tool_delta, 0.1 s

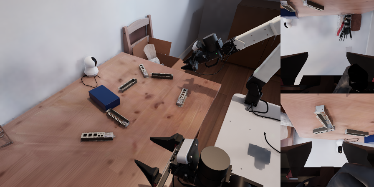R 239 509 884, -73 60 34, -38 5 -92, 58. L 17 458 312, -86 6 50, -50 -5 -86, 88. Camera 628, 0 62 78, 100 0 0

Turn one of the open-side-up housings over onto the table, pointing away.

R495499536495519495501
